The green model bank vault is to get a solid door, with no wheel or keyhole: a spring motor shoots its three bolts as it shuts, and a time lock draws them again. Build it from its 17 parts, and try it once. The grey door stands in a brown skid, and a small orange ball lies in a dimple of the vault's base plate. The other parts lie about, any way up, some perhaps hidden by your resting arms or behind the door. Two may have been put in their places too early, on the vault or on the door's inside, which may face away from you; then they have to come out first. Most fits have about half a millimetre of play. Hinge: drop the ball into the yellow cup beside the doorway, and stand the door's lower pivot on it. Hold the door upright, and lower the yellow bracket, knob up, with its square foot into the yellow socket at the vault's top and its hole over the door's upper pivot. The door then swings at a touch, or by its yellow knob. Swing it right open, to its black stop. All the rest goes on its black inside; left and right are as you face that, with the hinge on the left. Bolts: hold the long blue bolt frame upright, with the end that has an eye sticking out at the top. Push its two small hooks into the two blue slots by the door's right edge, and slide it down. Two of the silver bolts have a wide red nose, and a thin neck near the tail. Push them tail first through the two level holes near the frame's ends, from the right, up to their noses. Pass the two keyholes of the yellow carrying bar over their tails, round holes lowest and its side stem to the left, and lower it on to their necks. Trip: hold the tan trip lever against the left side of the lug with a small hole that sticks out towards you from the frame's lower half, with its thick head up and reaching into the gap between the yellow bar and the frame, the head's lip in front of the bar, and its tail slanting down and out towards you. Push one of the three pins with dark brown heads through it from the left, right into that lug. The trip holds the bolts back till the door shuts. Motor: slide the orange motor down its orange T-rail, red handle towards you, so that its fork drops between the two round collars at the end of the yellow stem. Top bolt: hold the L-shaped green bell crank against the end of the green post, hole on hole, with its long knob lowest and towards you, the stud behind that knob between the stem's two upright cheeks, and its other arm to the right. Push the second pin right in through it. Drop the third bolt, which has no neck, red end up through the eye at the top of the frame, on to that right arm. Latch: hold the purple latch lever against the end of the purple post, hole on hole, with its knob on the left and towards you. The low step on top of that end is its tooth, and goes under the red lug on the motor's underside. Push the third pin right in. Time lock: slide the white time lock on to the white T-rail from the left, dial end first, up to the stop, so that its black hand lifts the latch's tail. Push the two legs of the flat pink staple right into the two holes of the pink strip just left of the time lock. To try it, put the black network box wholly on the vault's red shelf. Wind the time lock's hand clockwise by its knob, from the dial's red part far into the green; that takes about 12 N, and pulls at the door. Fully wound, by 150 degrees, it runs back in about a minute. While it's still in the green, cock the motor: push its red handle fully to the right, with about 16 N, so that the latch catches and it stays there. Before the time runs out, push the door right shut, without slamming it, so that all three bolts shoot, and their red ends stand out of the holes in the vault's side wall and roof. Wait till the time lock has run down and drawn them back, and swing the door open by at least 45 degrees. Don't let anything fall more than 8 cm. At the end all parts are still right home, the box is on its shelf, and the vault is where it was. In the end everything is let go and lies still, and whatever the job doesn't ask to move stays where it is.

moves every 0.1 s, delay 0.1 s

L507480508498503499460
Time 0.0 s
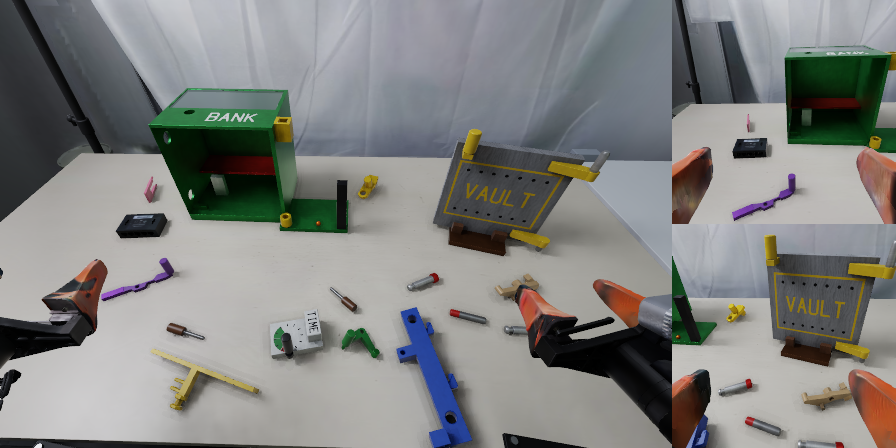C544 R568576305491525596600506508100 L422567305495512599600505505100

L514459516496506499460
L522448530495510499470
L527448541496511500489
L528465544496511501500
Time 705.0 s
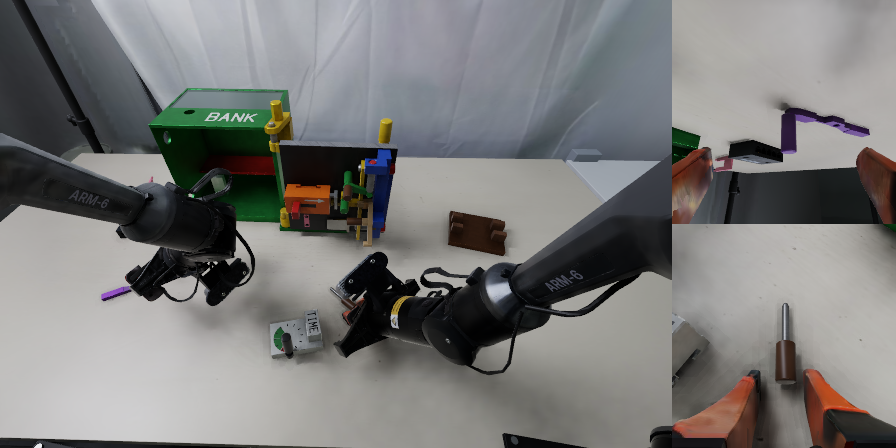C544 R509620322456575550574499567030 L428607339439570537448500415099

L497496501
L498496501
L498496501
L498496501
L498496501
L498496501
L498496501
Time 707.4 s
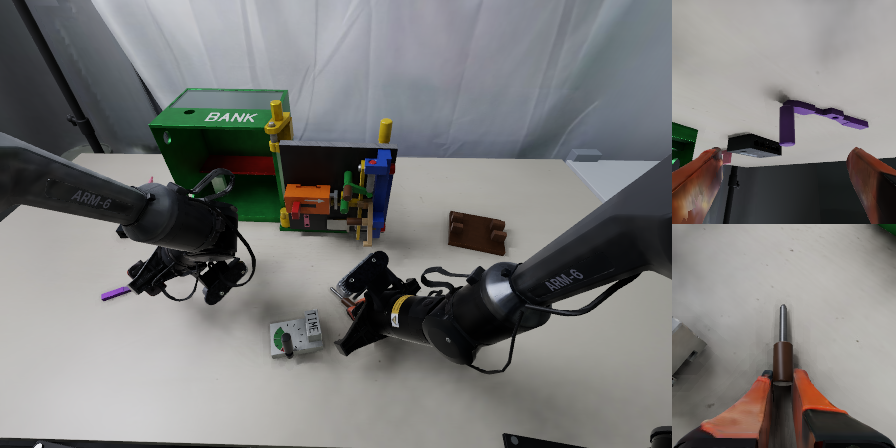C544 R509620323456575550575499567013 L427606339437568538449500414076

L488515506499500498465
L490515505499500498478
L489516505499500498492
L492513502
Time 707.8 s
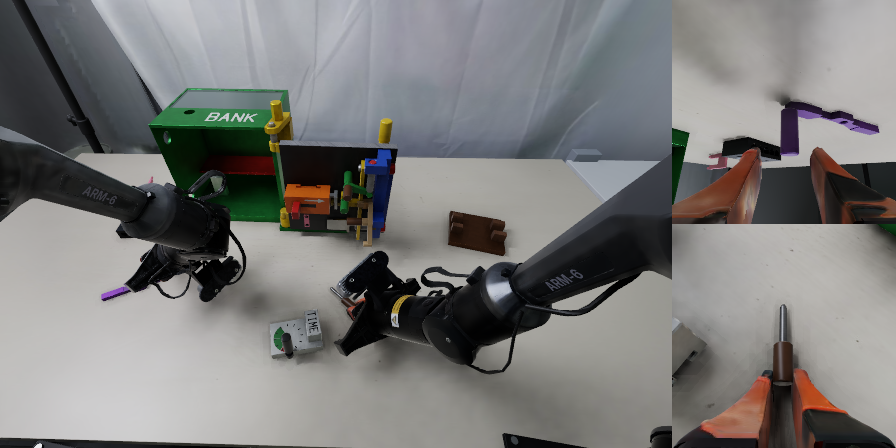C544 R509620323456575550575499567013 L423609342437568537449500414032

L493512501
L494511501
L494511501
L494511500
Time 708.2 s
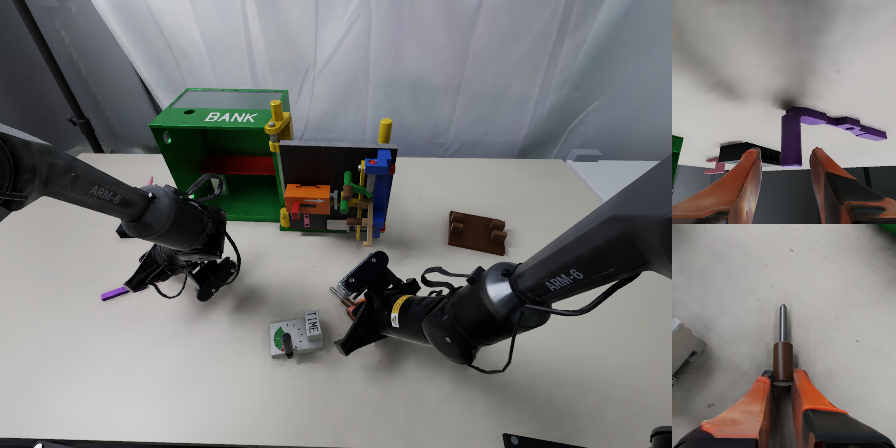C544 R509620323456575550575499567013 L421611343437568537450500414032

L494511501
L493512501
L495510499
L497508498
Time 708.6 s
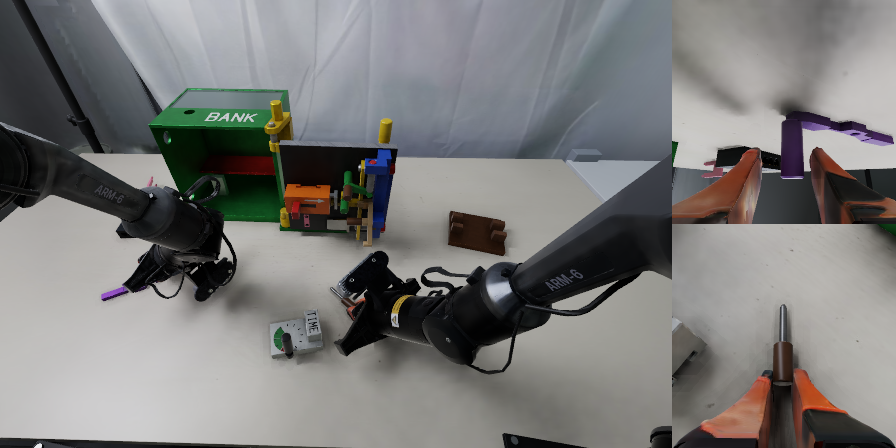C544 R509620323456575550575499567013 L419613345437568537450500414032

L499506497
L499506497
L499506497
L499506497
L499506497
L499506497
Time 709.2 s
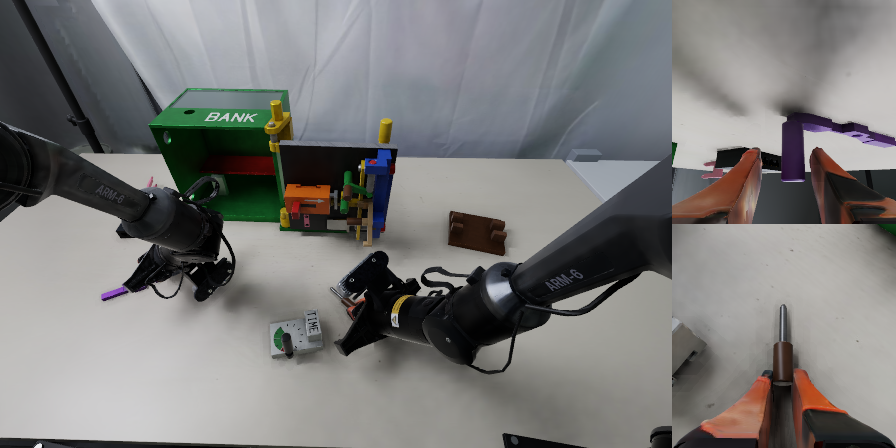C544 R509620323456575550575499567013 L419614345437568537449500414032

L499505497
L499503498
L500502499
L500501499
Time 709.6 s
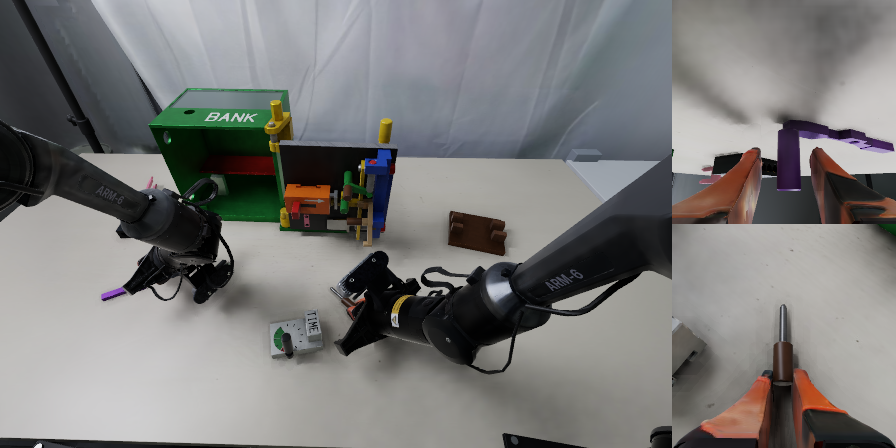C544 R509620323456575550575499567013 L419615344437569537449500414032

L500500499500499500469
L500500500500499500469
L500500500500499500484
L500500500500499500488
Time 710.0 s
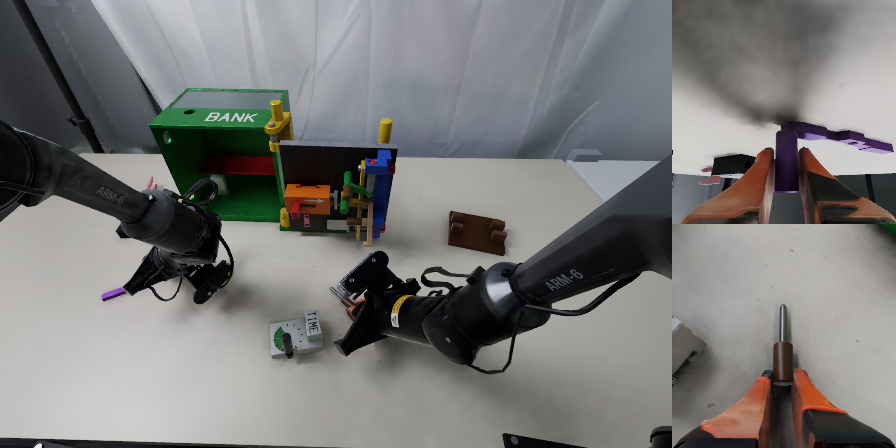C544 R509620323456575550575499567013 L419615344437569536449500414013

L500500500500499500488
L500500500500499500488
hold
hold
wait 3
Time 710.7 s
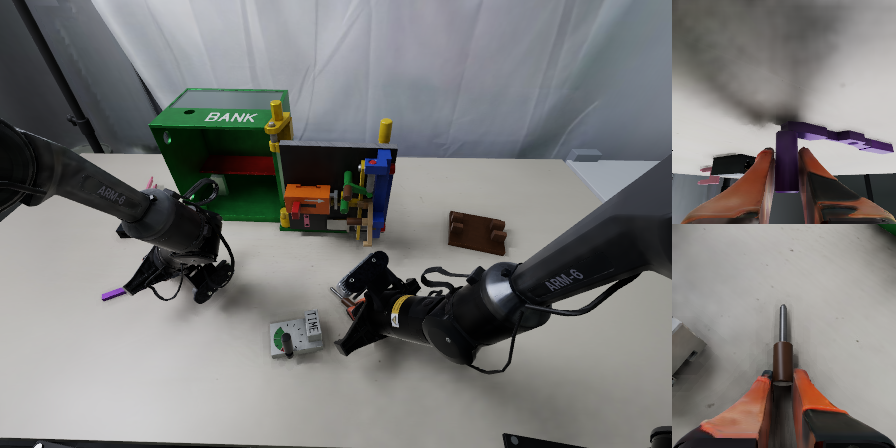C544 R509620323456575550575499567013 L419615344437569536450500413013

R498485499499501502490 L501482499502499498490
R496470500499503504490 L502465498503499496490
R492471502498508510490 L508462498508497491490
R487478506497512515490 L513467499512494488490
R484484508496515518490 L518476503515493485490
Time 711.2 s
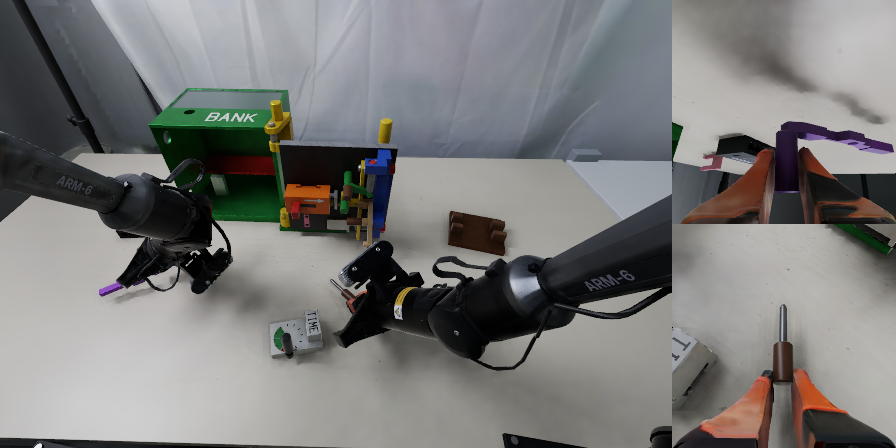C544 R509613323455573552579506561013 L421606344442572538454509412013

R481484510496515520490 L523481507515493483490
R480485510496515521490 L527482510515494481490
R481486510496514521490 L529481512516495479490
R481487509496514521490 L531478513516495478490
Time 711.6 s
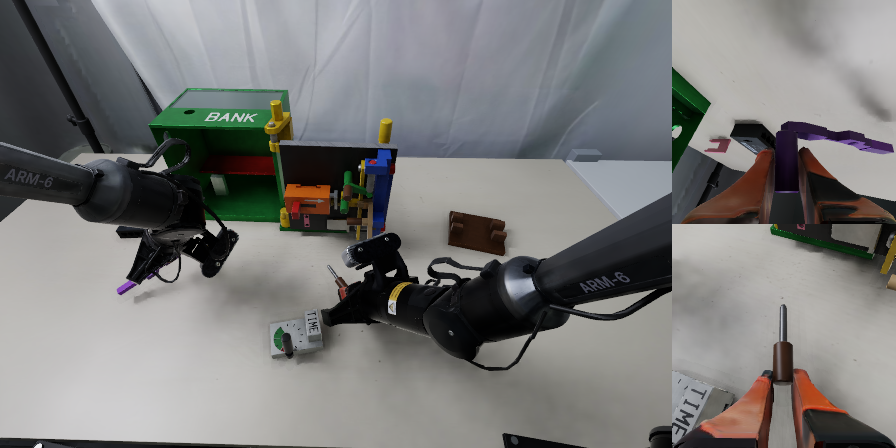C544 R504609326450565557585525545013 L427601345451575544466530411013

R482487509496514522490 L532477513516495478490
R482487508495513522490 L532475513516495478490
R483486508495513522490 L532474512515495478490
R483486508495512522490 L532475511514495477490
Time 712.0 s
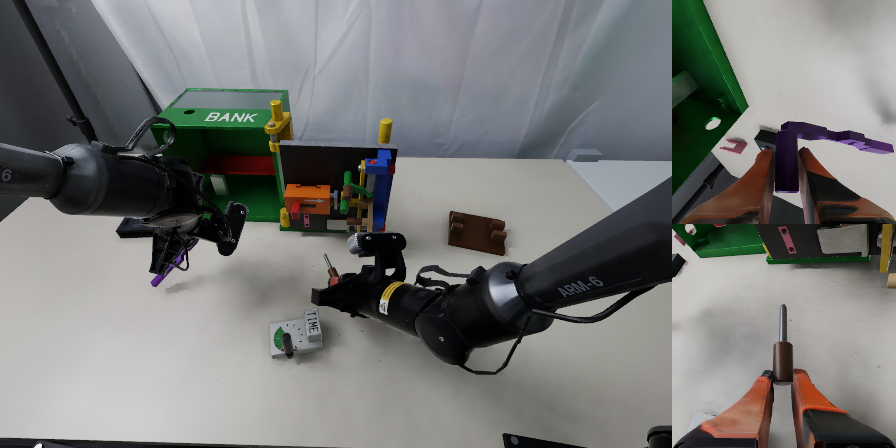C544 R500607329446557562583547529013 L436595349465577553481549415013

R484486507495512522490 L533476510513495476490
R485485507495511523490 L533478508512495475490
R485485507495511523490 L534479507512495475490
R485485506495510523490 L533478506511495475490
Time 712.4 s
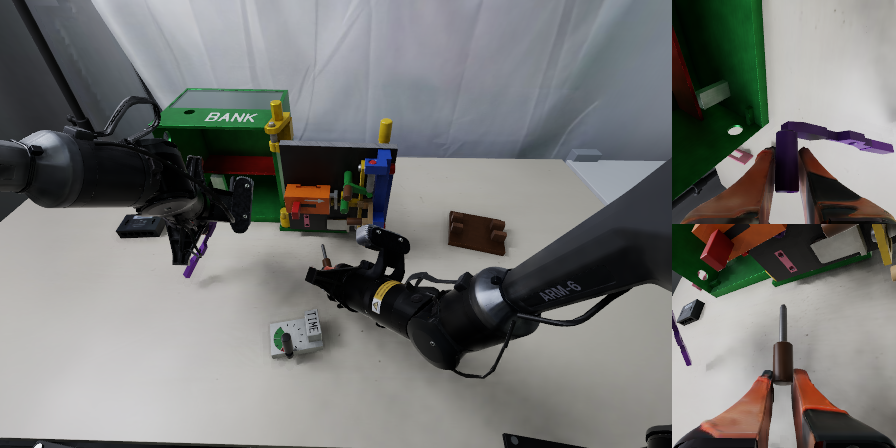C544 R497603331443548567573567514013 L444591351478578559500561420013

R485485506495509523490 L533477506511495475490
R486484505495509523490 L533478505509494474490
R486484504495509524490 L533480505508494473490
R489488503497506516490 L531488502506493473490
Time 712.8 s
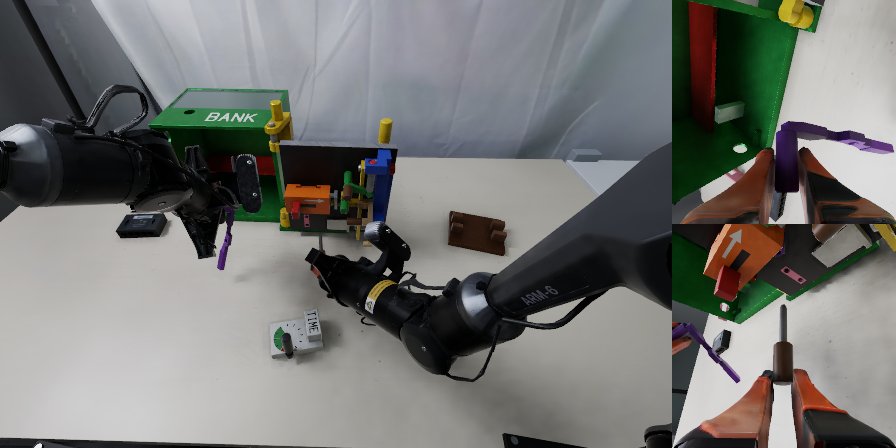C544 R494600333441538572556583502013 L452587352492577564522564426013

R492492502499503509490 L530495500503493473490
R494495501500500504490 L526504497501492474490
R495497500 L523509496499491475490
R495497500 L522512495497490475490
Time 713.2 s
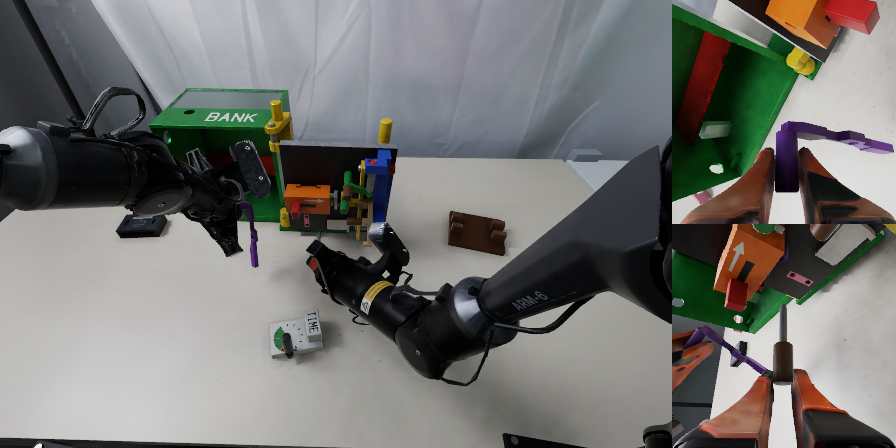C544 R493598333441535573549587498013 L460588351506576565545556430013

R495497500 L522513495496490476490
R495497500 L521512495496489476490
R495498500 L520511496496489476490
R495498500 L519509496497488476490
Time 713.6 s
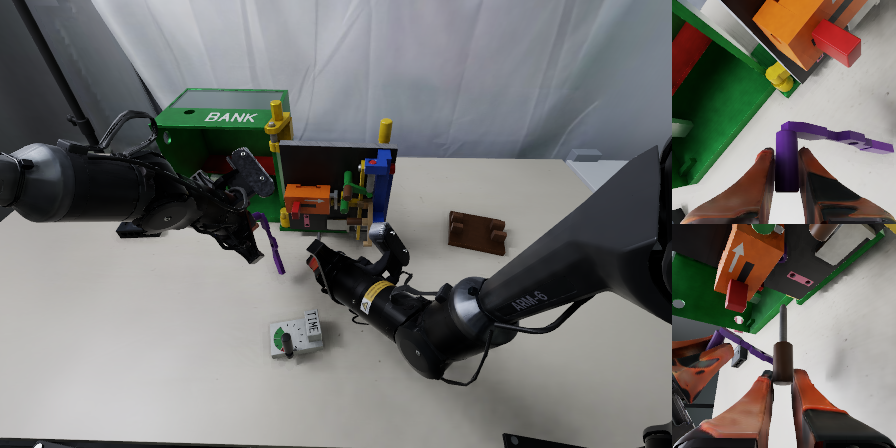C544 R493598333441535573549587498013 L465594349516577561565538434013

R495497500 L518508497497488476490
R495497500 L517507498497487476490
R495497500 L517506498496488476490
R495497500 L516504498496487476490
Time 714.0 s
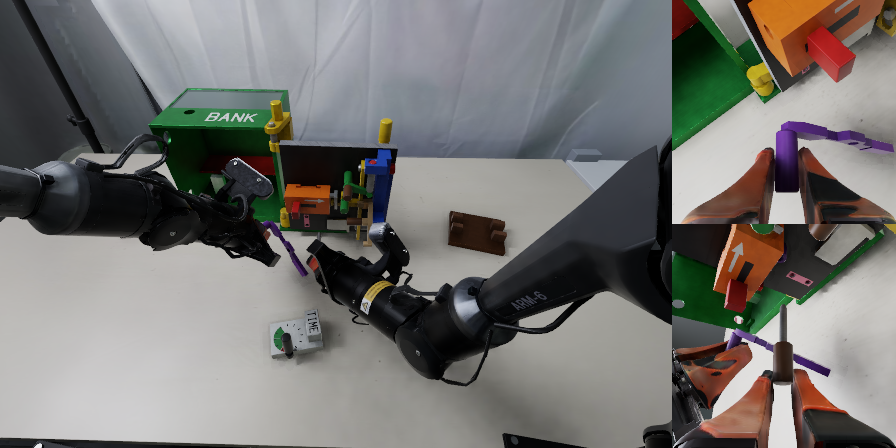C544 R493598333441535573549587498013 L469599348525576560581518444013

R495497500 L516504498496487476490
R495498500 L516503498496488477490
R497499499 L517503497496489478490
R498499499 L516502498497489478490
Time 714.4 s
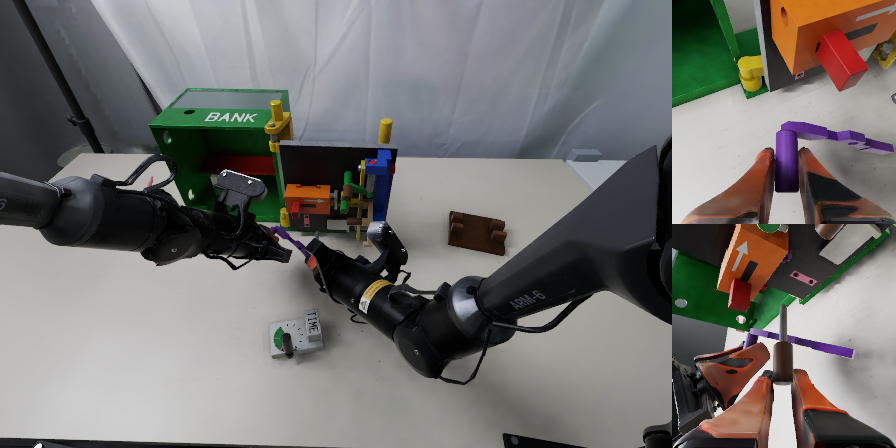C544 R492598333441534573549587499013 L473602347532573560590495458013

R498499499 L515501499497488477490
R498500499 L513500499497487477490
R498500499 L513499500497487477490
R498500499 L513499500497487477490
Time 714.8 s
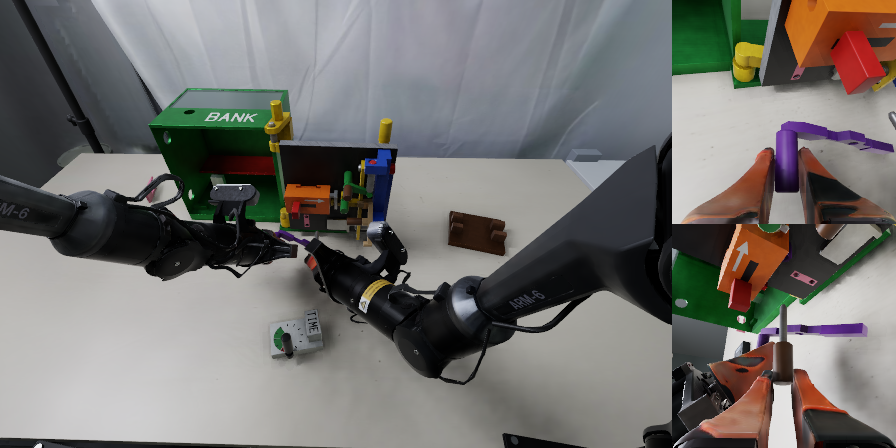C544 R492598333441534573549587499013 L475605346538569562592473473013

R498500499 L515498500497488476490
R498499499 L515496501498488476490
L514493502498488476490
L511491507500490480490
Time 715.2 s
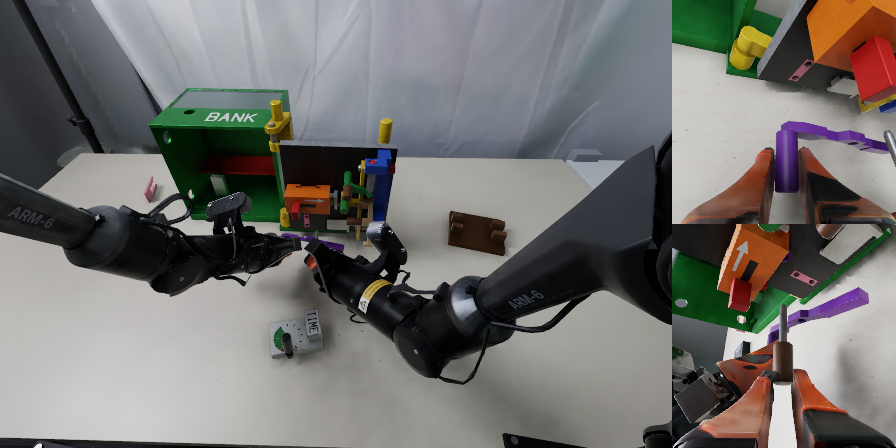C544 R492598333441534573548587499013 L478606346544563564587452489013

L508489511501492484490
L506489512502494488490
L505489512502496491490
L505489513503498493490
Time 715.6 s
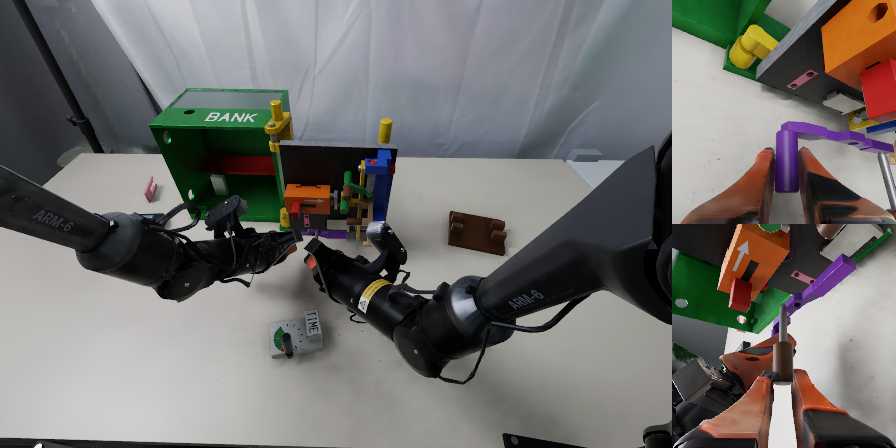C544 R492598333441534573548587499013 L480606348545559566582442496013

L504490514503499495490
L505490513504500496490
L506490511504501497490
L505491508504501497490
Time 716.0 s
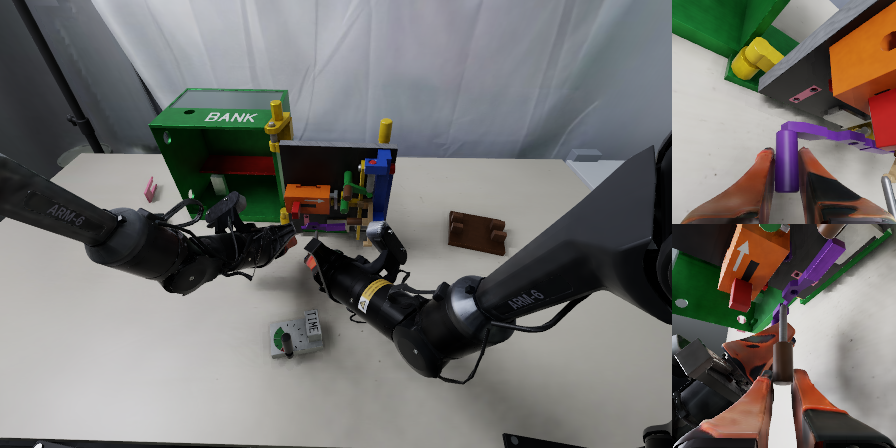C544 R492598333441534573548587499013 L479606352545558568580440499013

L505490505504501497490
L505490504503501497490
L505490504503502497490
L505490503503502497490
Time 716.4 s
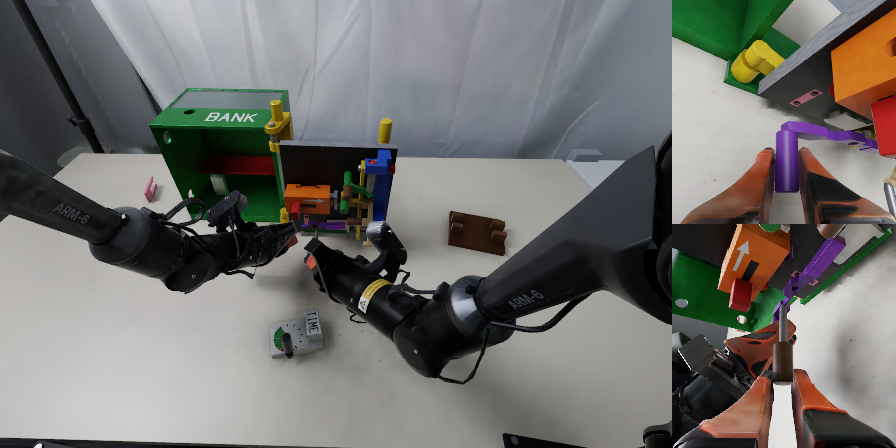C544 R492598333441534573548587499013 L479606352545558568580440499013

L505490503503501498490
L505490503504501498490
L505490503504501498490
L505491503503501498490
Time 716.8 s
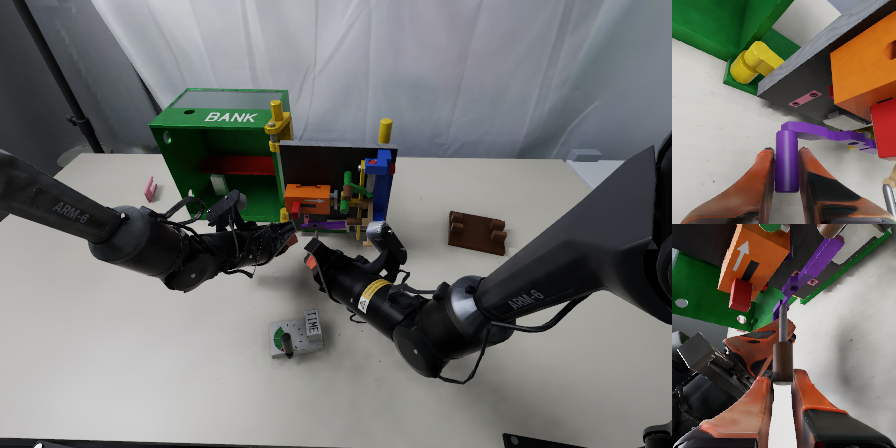C544 R492598333441534573548587499013 L479606352545558568580439499013

L505491502503502498490
L505491502503502498490
L506491502503502498490
L505491502503501498490
L505491502503501498490
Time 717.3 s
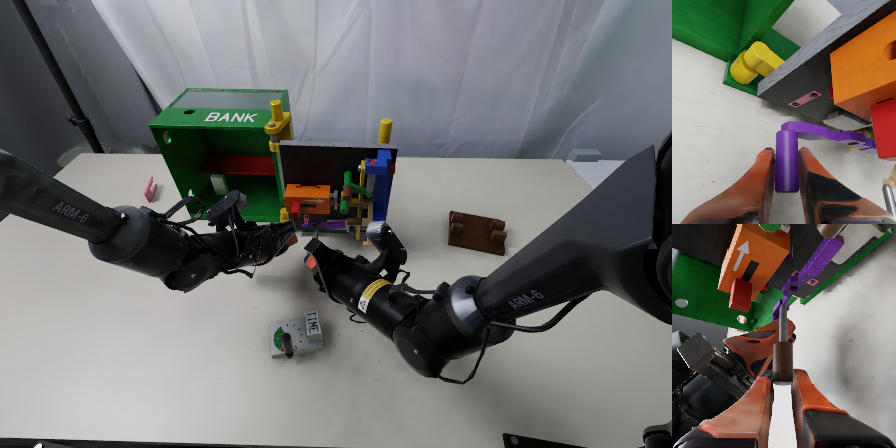C544 R492598333441534573549587499013 L480606353545558568579439498013

L505491502503501498490
L505491502503501498490
L505491502503501498490
L505491502503501498490
L505491503503501498490
L505491503503501498490
L504491503503501498490
L504492502503501498490
L504492502503501498490
L504492502503501498490
L504492502503501498490
L504492502503501498490
L504493501502501498490
L503495501
L502496500
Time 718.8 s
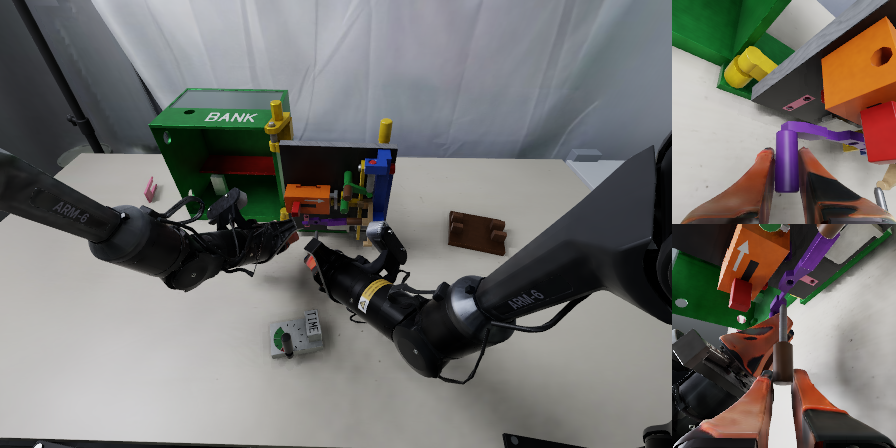C544 R492598333441534573549587499013 L480605353546556569579438497013

L501496500
L501496500
L502496500
L502496500
L502496500
L502496500
L502496500
L501496500
L501496500
L502496500
L502496500
L502496500
L501496500
L501496500
L501496500
L502496500
L502496500
L502497500
L501498500
L501498500
L501498500
L501498500
L501498500
L501498500
L501498500
L501498500
L501498500
hold
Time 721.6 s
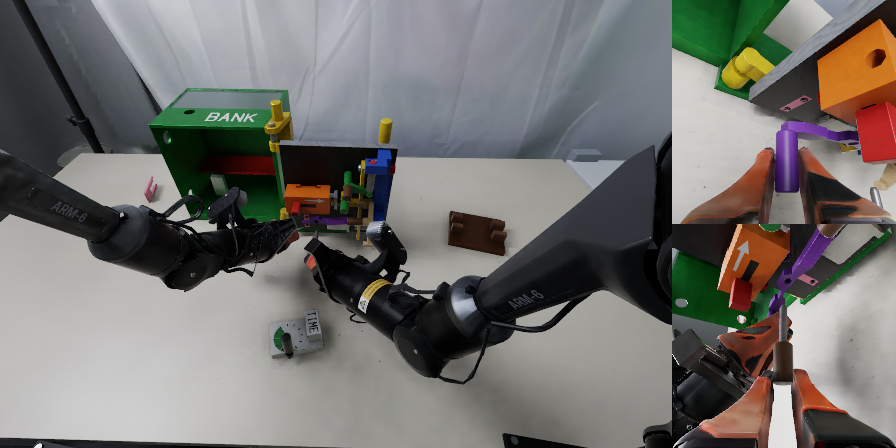C544 R492598333441534573549587499013 L480604353547555569578438497013

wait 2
L501500503499502498490
L501500505497504496490
L501500506497504497490
L501502506498502498490
L502504505
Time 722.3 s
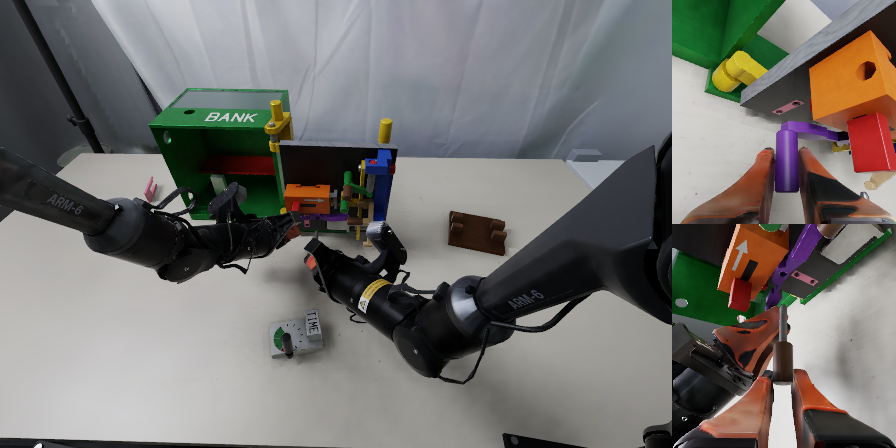C544 R492598333441534573549587499013 L481603354552555566576435495013

L504504505
L503504503
L501503503
L499504502
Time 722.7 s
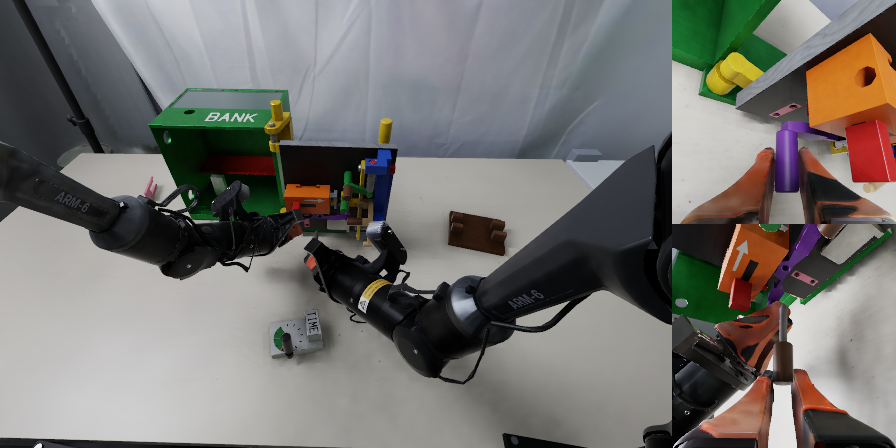C544 R492598333441534573549587499013 L482603355552554566576435494013

L499504502
L499504502
L499504502
L499504502
L499504501
L498503501
L498503500
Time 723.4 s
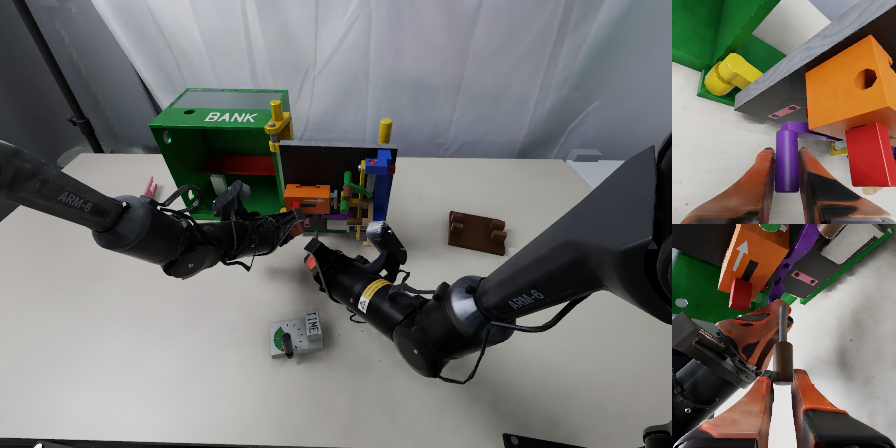C544 R492598333441534573549587499013 L482603356552554566575434495013

L498503500
L498503500
L498503500
L496504502
L494506503500500500490
L495505502
L496504501
L498503500
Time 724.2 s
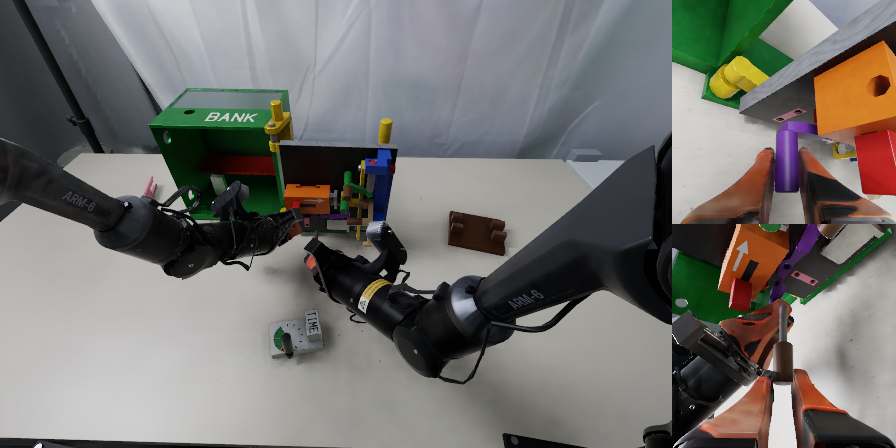C544 R492598333441534573549587499013 L481604357552554566575434495013

L498503499
L498502499
L498502499
L498502499
L498502499
L498502499
L499502499
L498502499
L499502499
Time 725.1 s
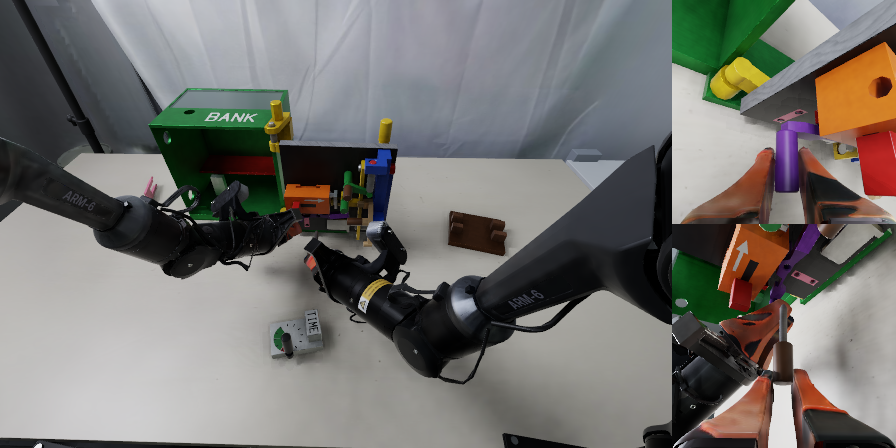C544 R492598333441534573549587499013 L481604357552554566575434495013

L499502499
L499502499
L500502500
L500502501
L500502503
L500500505
L500498505
L500496503
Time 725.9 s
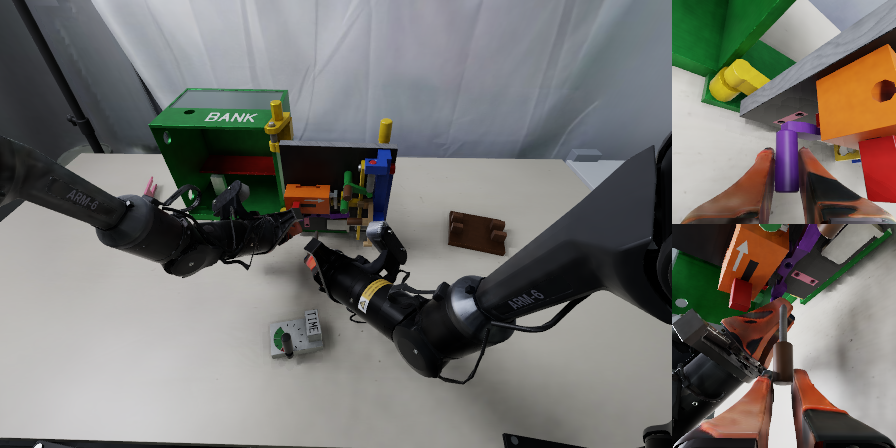C544 R492598333441534573549587499013 L482604358552553566575434494013

L499498502
hold
L498500501
L498500500
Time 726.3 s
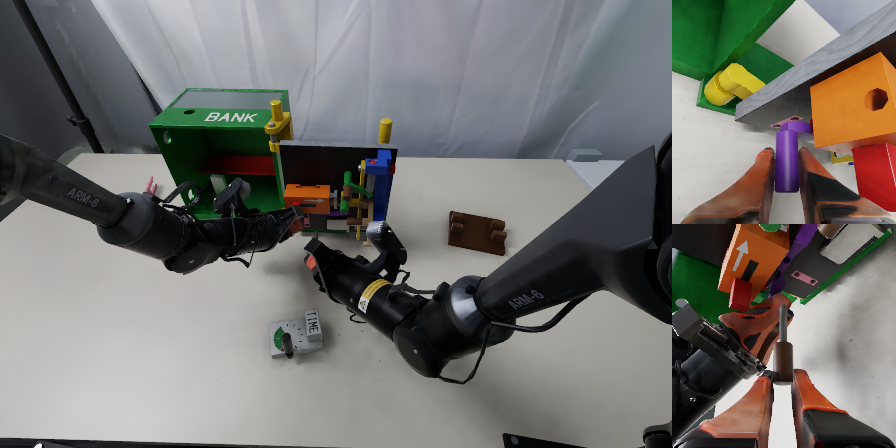C544 R492598333441534573549587499013 L482604358553553566575434494013

L498500500
L498501500
L498500500
L498500500
L498500500
L498501500
L498500500
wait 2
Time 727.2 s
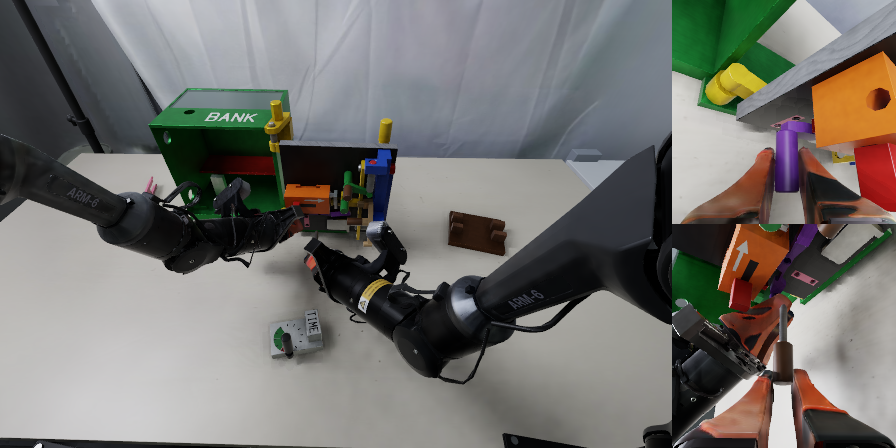C544 R492598333441534573549587499013 L482604358553554566575434494013

hold
hold
hold
hold
hold
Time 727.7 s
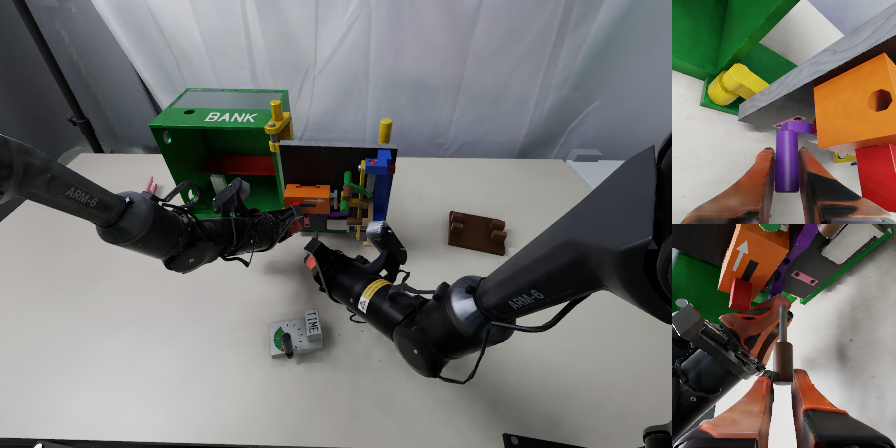C544 R492598333441534573549587499013 L482604358552554566575434494013

hold
hold
L499500501
L499499501
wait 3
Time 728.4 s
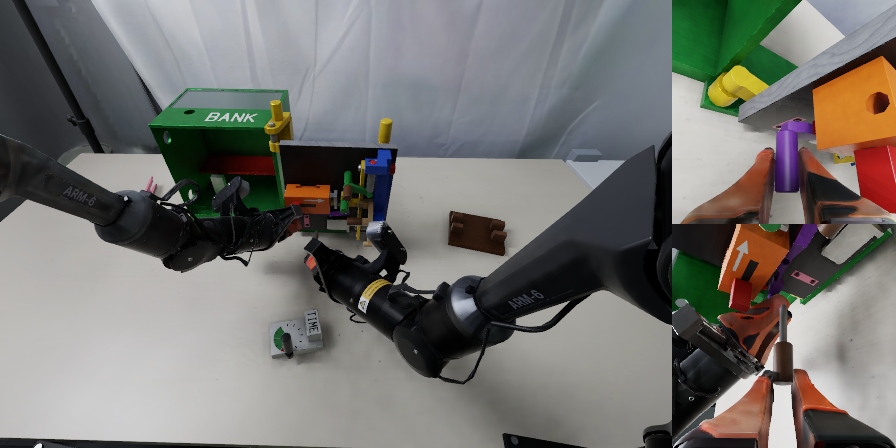C544 R492598333441534573549587499013 L481604358552554566576435494013

hold
R500501507501502501490
R499502514501503503490
R499502519501503504490
R502502521501503505490
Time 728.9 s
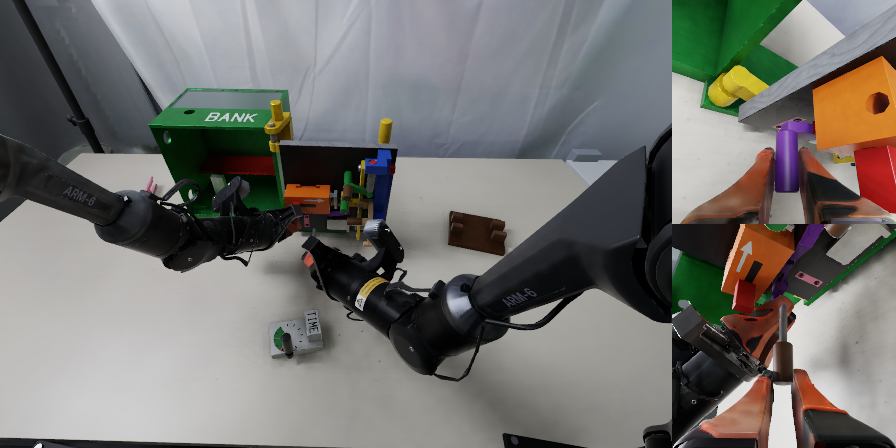C544 R491597335440532573547588499013 L481604358552554566576435494013

R504502516500502504490
R503502514500501504490
R503502513500501504490
R503502513500501504490
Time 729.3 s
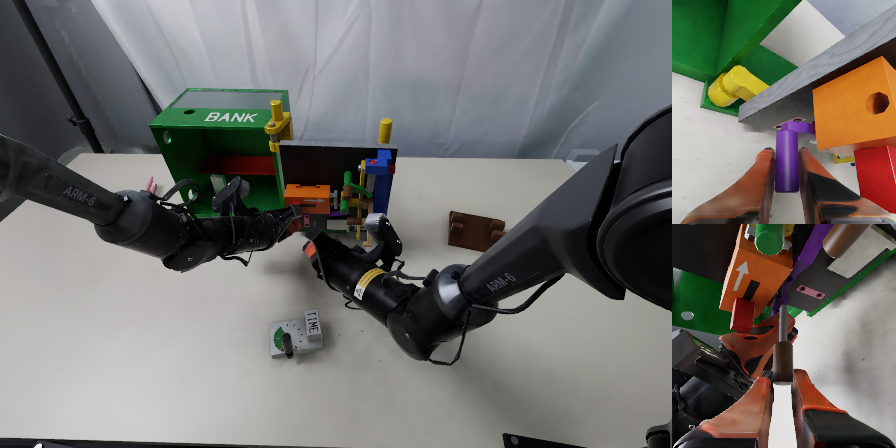C544 R491597340440529574543590499013 L481604358552554566576435494013

R503502513500501504490
R503502512500501504490
R503502510500501504490
R503502509
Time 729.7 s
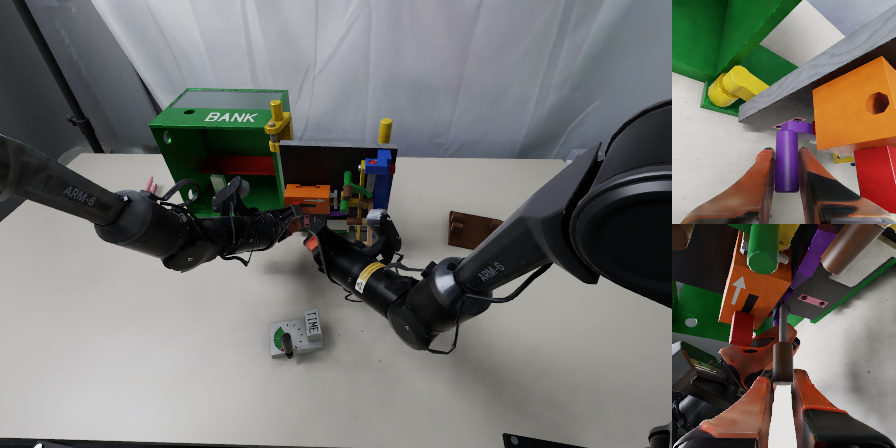C544 R491597343439527574541591500013 L481604358552554566576435494013

R503502509
R503502507
R503502506
R503503504
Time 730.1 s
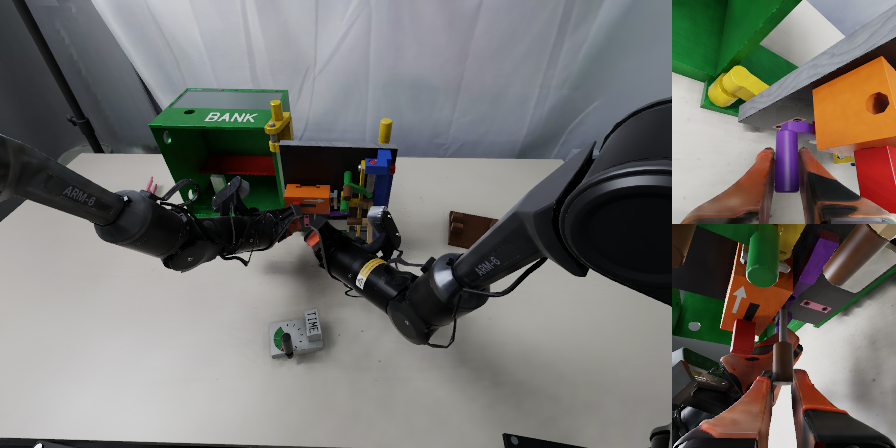C544 R491597344438526574539592500013 L481604358552554566576435494013

R503504504
R503504503
R503504503
R503504503
R503504503
R503504503
R503503503
R502501502
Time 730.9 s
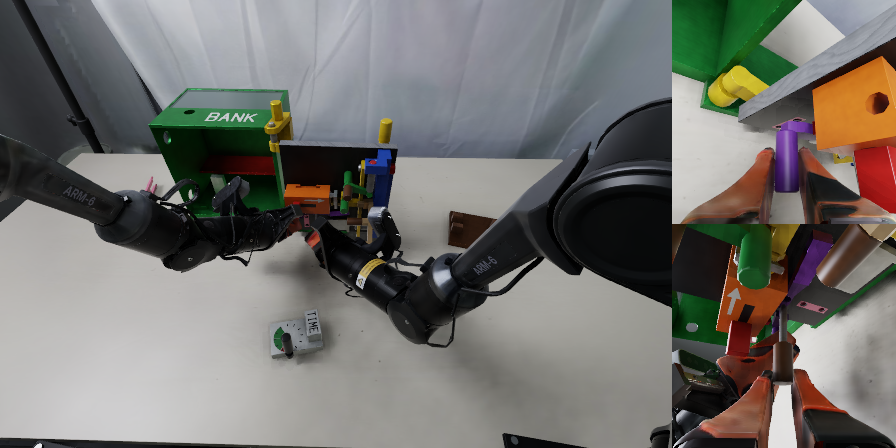C544 R491598345439527575539592499013 L481604358552554566576435494013

hold
hold
hold
R500501500
R500503500
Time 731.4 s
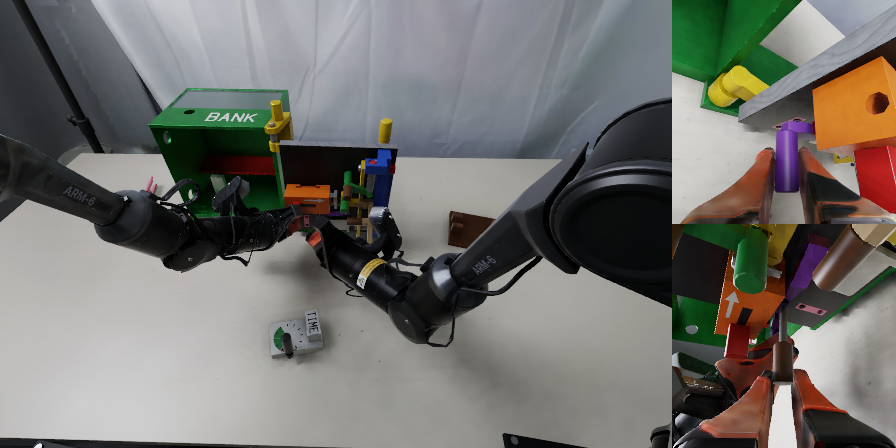C544 R492598345439526575539592499013 L481604358552554566576435494013

R500502501
R500501502
R500500502
R500500502
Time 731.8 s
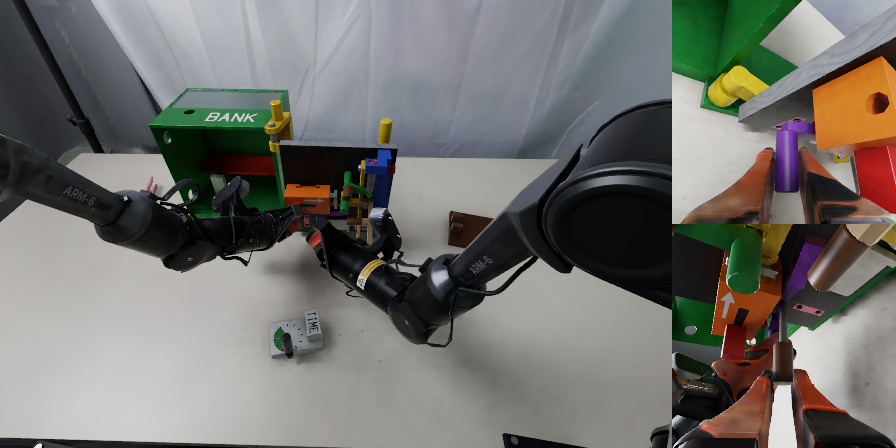C544 R492599346439526575538592499013 L481604358552554566576435494013

R500500502
R500500503
R501500504
R501500504
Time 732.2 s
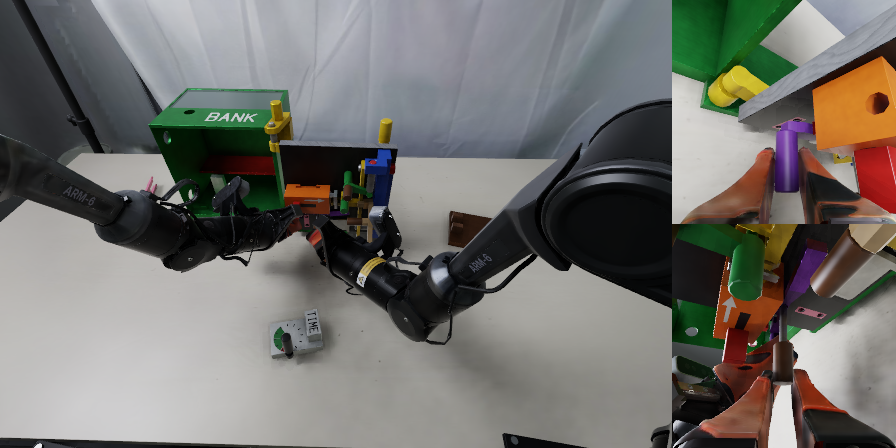C544 R492598347439525575538593500013 L481604358552554566576435494013

R501500504
R501500504
R501500504
R501500504
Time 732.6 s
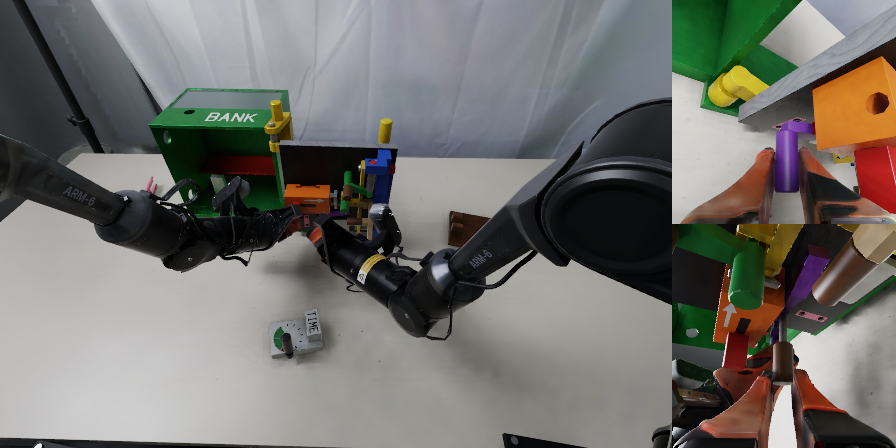C544 R492598348439526575538592500013 L481604358552554566576435494013

R501500503
R501500502
hold
hold
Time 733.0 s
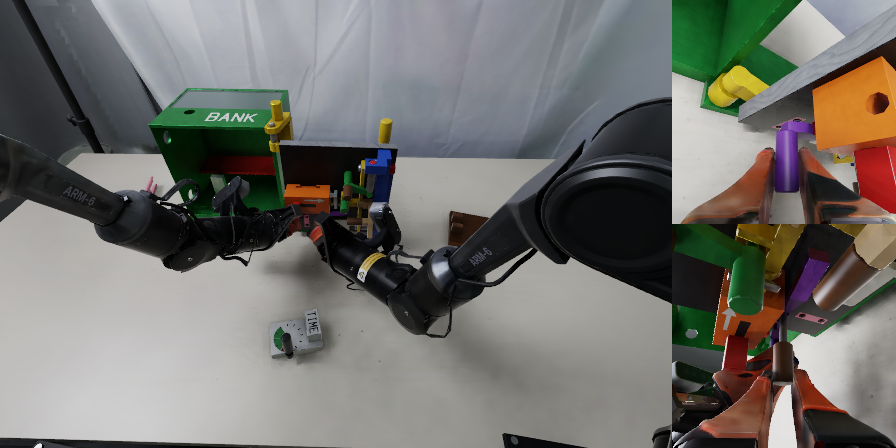C544 R492598348439526575538592499013 L481604358552554566576435494013

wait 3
R500500501
R500501503499500501490
R500500504
R501500505
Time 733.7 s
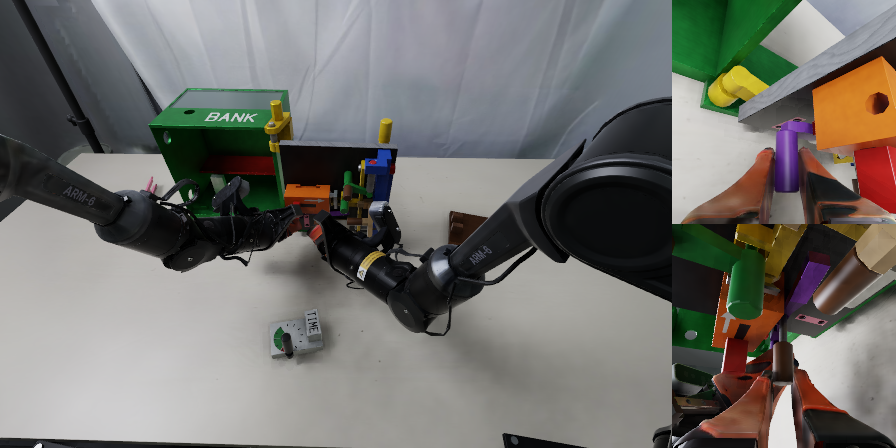C544 R492598349439526575538592499013 L481604358552554566576435494013

R501500505500500499490
R501500506
R501500506500501497490
R501499507500501496490
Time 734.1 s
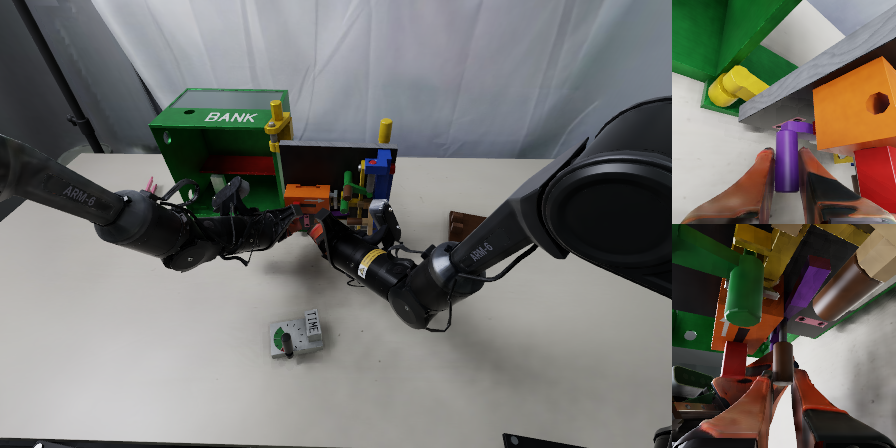C544 R492598350438527574538592499013 L481604358552555566576435494013

R501500507500501495490
R500499507500501495490
R500499508500501495490
R500499508500501495490
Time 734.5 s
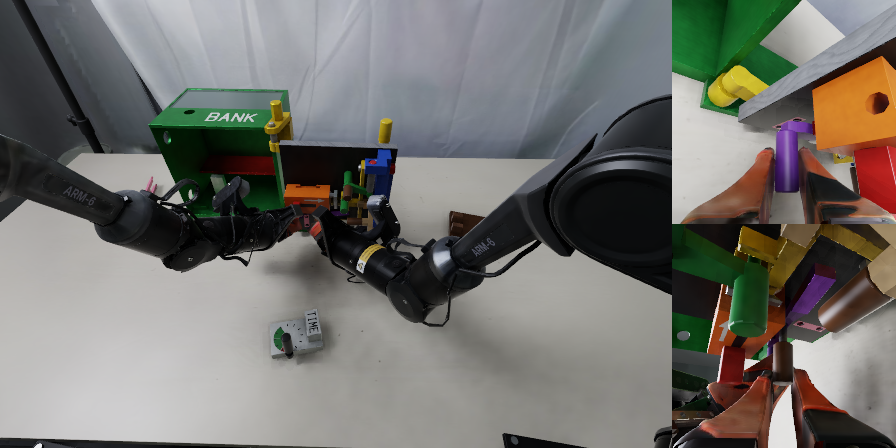C544 R492598351440530574543590499013 L481604358552555566576435494013

R500499508500501496490
R500499508500501497490
R500499507
R499499505500501498490
